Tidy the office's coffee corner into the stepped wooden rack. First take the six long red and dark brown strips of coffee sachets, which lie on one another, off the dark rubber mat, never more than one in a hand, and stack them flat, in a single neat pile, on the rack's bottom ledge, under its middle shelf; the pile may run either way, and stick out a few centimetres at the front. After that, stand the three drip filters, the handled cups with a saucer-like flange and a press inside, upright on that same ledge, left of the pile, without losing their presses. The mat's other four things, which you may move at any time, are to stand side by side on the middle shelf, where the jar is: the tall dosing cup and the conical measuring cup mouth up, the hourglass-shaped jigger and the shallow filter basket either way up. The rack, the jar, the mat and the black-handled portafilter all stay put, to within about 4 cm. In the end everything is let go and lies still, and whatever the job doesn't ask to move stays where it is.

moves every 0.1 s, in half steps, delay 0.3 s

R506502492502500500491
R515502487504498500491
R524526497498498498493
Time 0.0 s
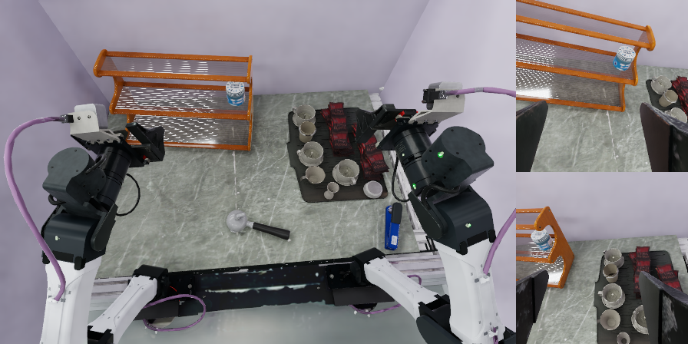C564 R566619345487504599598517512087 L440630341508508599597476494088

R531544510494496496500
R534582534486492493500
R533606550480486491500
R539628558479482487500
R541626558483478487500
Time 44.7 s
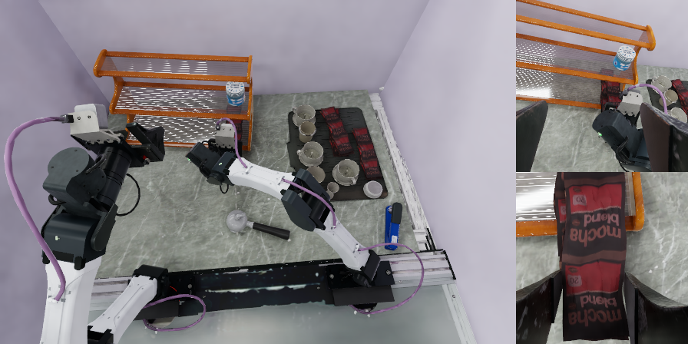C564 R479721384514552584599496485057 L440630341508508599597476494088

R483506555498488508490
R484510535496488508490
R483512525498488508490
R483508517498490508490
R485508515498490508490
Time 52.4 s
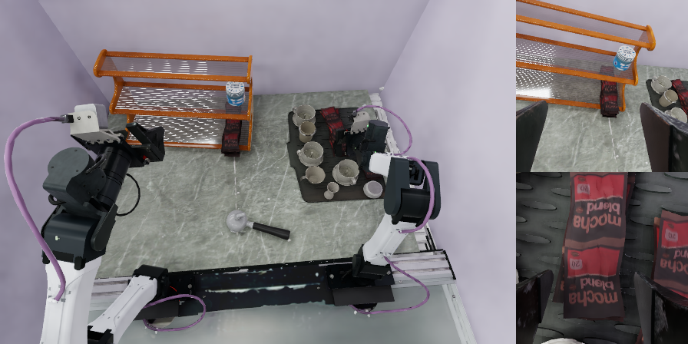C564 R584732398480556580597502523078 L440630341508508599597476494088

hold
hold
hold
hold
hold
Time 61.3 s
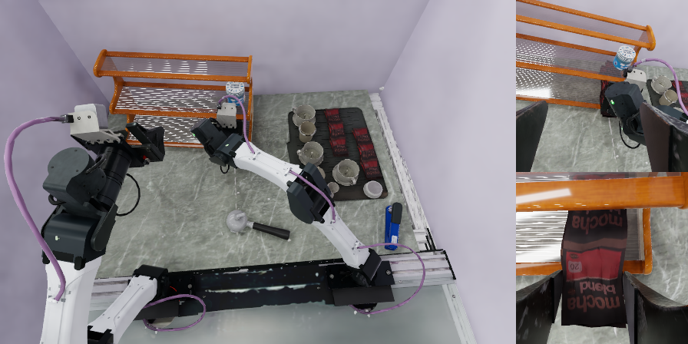C564 R478713395506552585600502492057 L440630341508508599597476494088

R489548511496496498490
R493548512496496498490
R495550510494496498490
R495546510494496498490
R495546510494496498490
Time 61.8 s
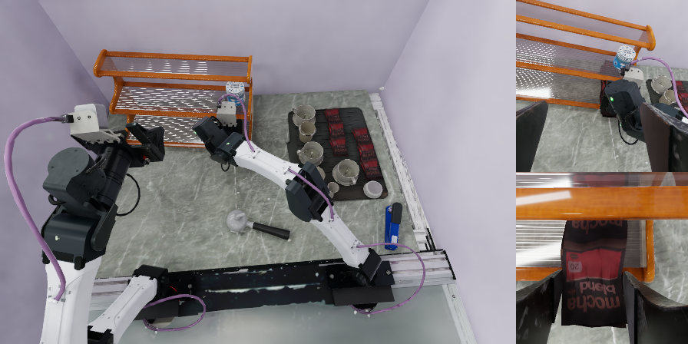C564 R477715395505552585600501493057 L440630341508508599597476494088

R498542508496498496490
R500530506
R498508504
R500504502
R500504500
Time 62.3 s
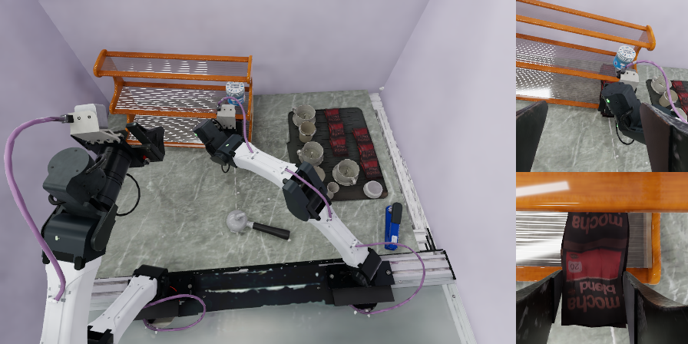C564 R477720396505553585600500495057 L440630341508508599597476494088

R500504500
R500504498
R500504498
hold
R500504498
R500504498
R500504498
R500504498
R500504500498500500522
R500504500498500500522
R500504498498498500520
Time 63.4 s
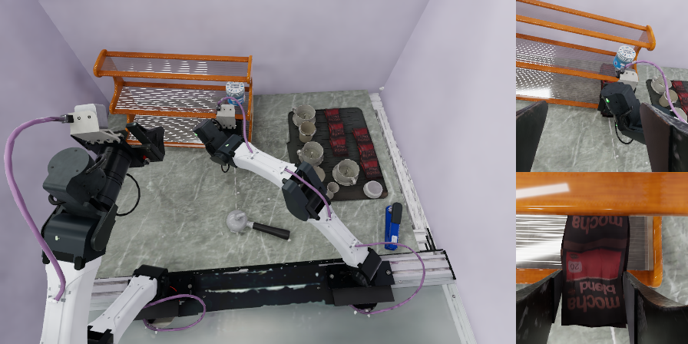C564 R477720397504553585600500495057 L440630341508508599597476494088

R506506496
R504482492500500500500
R505460488502500504500
R509446479
R514432471
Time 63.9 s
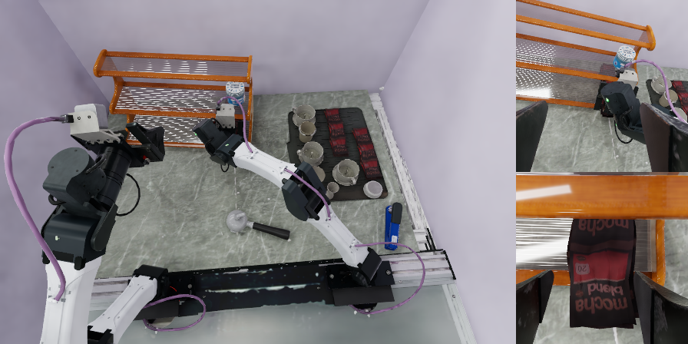C564 R476720397504553585600501495078 L440630341508508599597476494088

R528410468
R540390466502498504500
R562364474
R579348483504496504500
R604338500504496502500
R624338511504494498500
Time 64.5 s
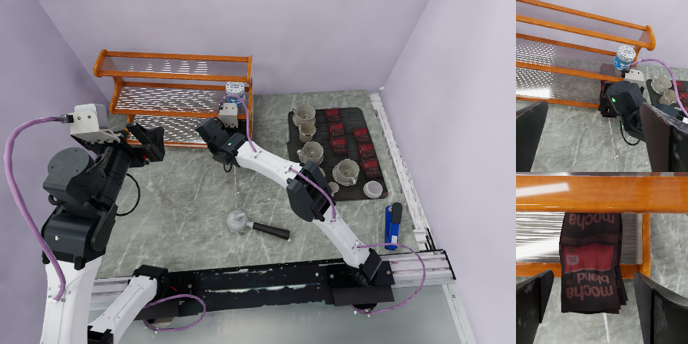C564 R481710393503554584600502495078 L440630341508508599597476494088

R636358510502492496500
R640380502500490494500
R641416486498488492500
R640438478498486492500
R644470470498484494500
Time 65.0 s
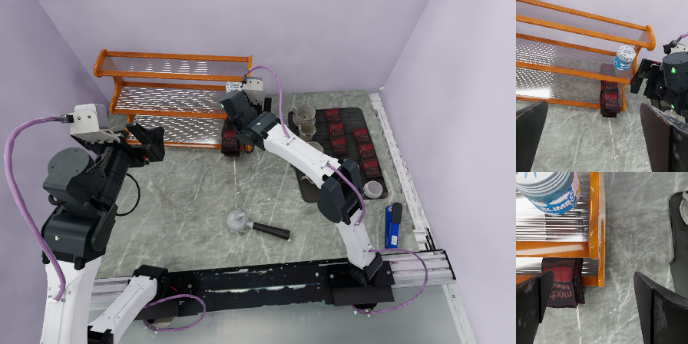C564 R502686398502552586600505495078 L440630341508508599597476494088

R644484470504484498500
R648496471508484500500
R648500473512484503500
R644502476514482503500
R642506478516482503500
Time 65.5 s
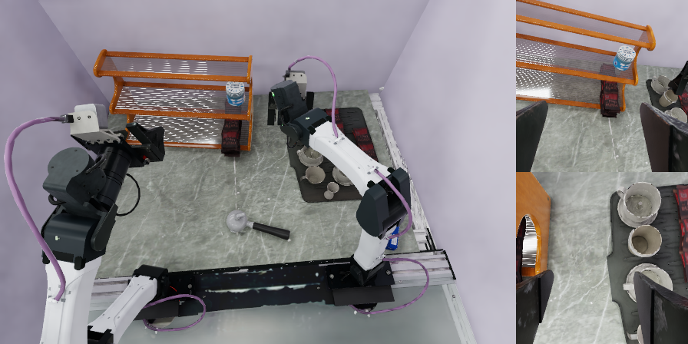C564 R538687392503558581600499497078 L440630341508508599597476494088

R638516476516480503500
R632526476516480501500
R626546475512478501500
R620562475510476499500
R614572475510476499500
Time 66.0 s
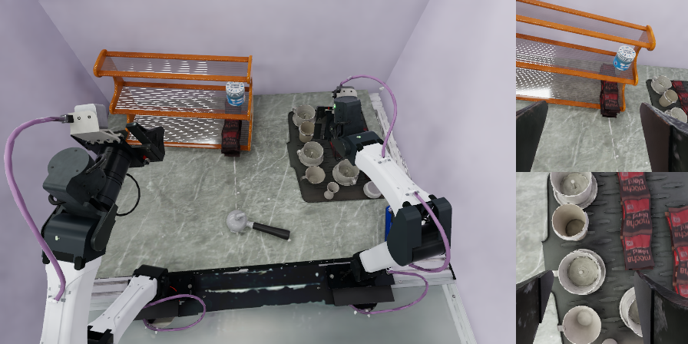C564 R569696386502559581600501497078 L440630341508508599597476494088

R610574472512476499500
R593564477516476497500
R581560485518476497500
R558552493518476495500
R542544496516478495500
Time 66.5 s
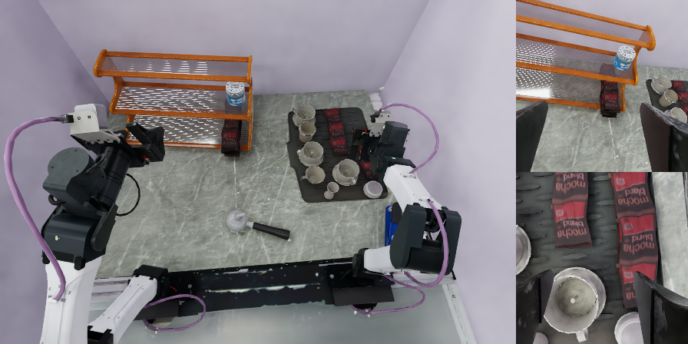C564 R598714378500561579600503497078 L440630341508508599597476494088

R522520505516480495500
R508504508516482493500
R495494510514486495500
R490492507512488495500
R490494503510490497500
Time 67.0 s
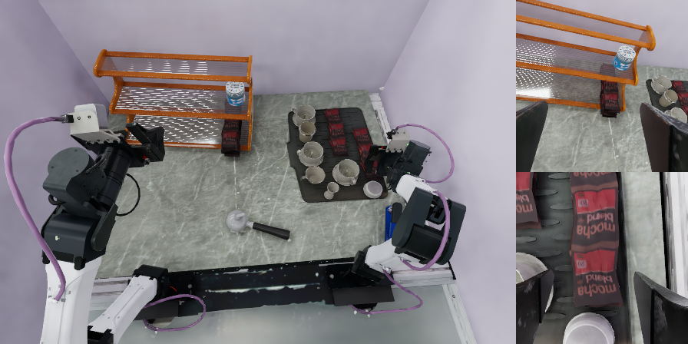C564 R609725375496559581600504502078 L440630341508508599597476494088

R490496501508492498500
R490500499506492498500
R490500499504494498500
R492498500504494498500
R496496502
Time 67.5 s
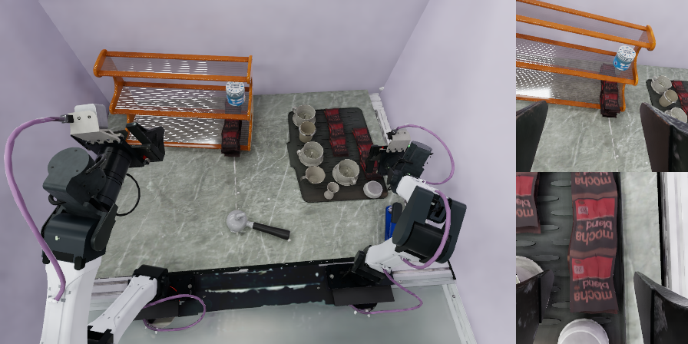C564 R609724376495556583600502505078 L440630341508508599597476494088

R496496502
R498496502
hold
hold
R500506498
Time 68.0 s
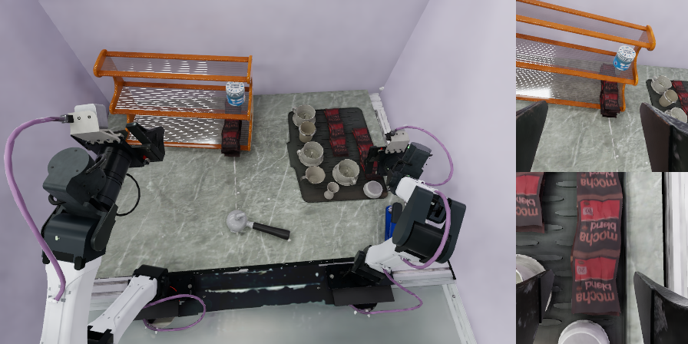C564 R608724376493554584600501508078 L440630341508508599597476494088

R500514498
R500528498498500502500
R500538500
R500548500
R500550500
R502542502
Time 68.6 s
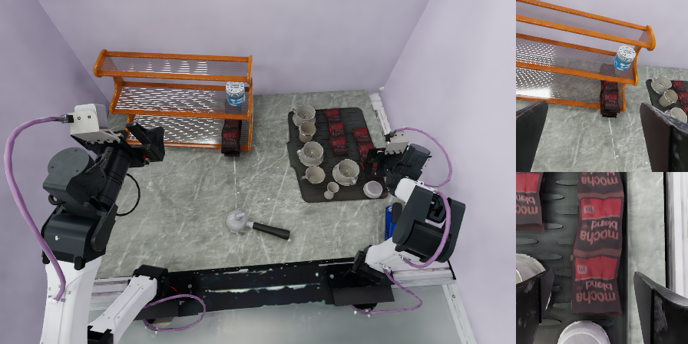C564 R608728375492555583600502508078 L440630341508508599597476494088

R504534506
R506520508
R504510508506500496500
R504504506
R504502504
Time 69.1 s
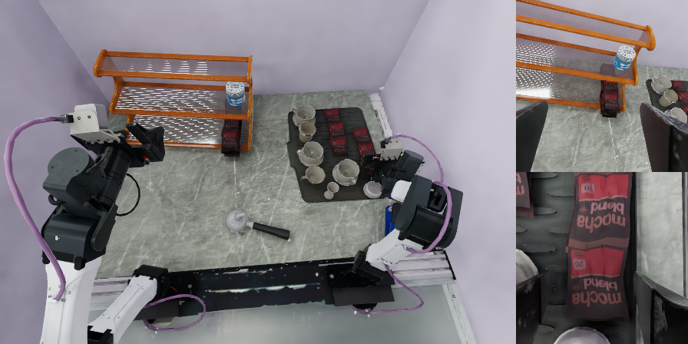C564 R607736375492556582600503508078 L440630341508508599597476494088

R502504502
R502504502
R500506500
R500506500
R500504500
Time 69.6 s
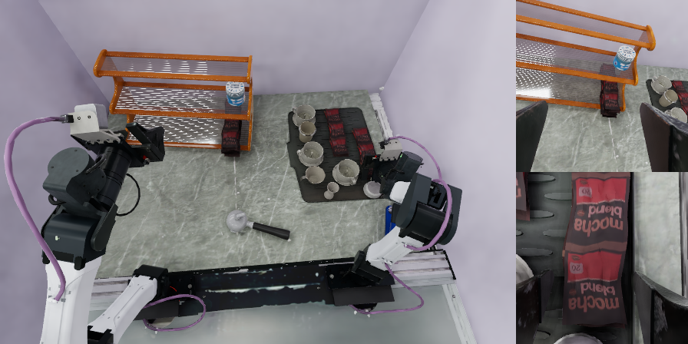C564 R608735376492554584600501509078 L440630341508508599597476494088

hold
hold
hold
R500500500498502500462
R500502500498502500462
R500500500498502500472
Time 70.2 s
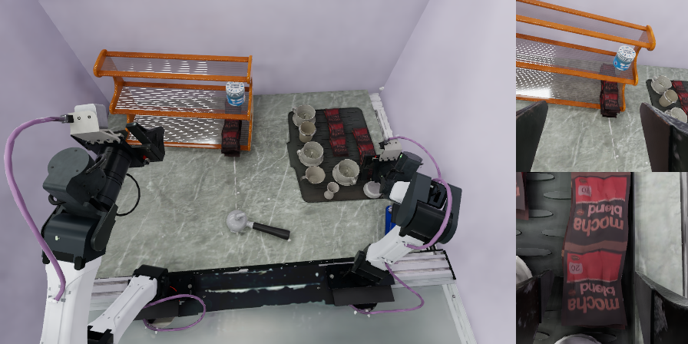C564 R608736376492554584600501509073 L440630341508508599597476494088

R502500498498502500484
R504482502502502500484
R506464504504502498484
R504448504
R504432504
R504412508506500498490
R507396514508500496490
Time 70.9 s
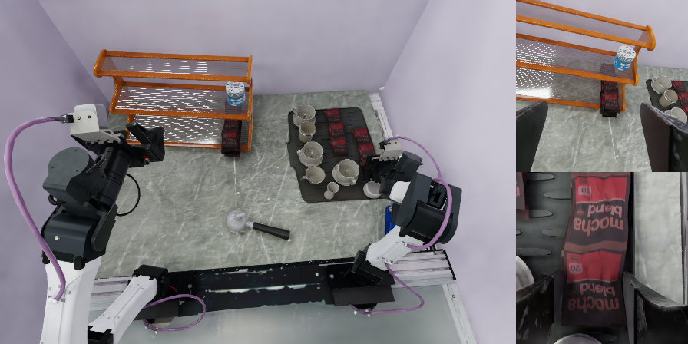C564 R607736375492555583600501508056 L440630341508508599597476494088

R505380516510500497490
R499374512508500496490
R480382501506502498490
R462392494
R431412482
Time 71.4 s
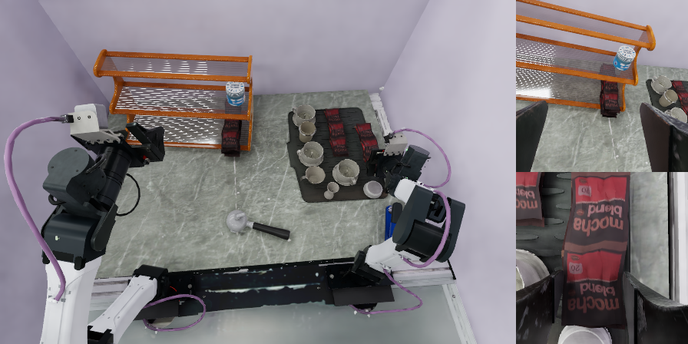C564 R608723375493555583600501508056 L440630341508508599597476494088

R407426477504504502490
R383442471504506502490
R366460462504512504490
R353492449498516504490
R351514445492520506490
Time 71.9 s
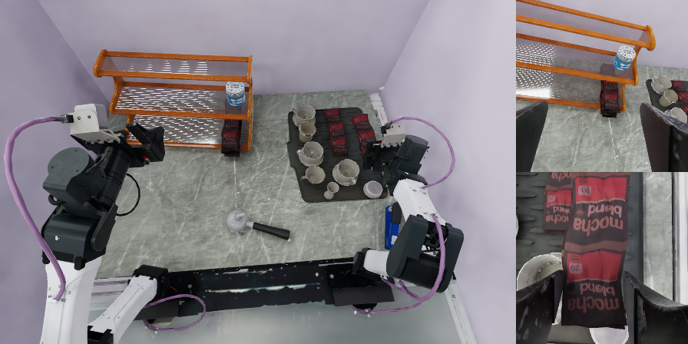C564 R591707372491553584599499511056 L440630341508508599597476494088

R359514448494526504490
R367506452498530502490
R372494456504534500490
R372490460506536500490
R373480473508538500490
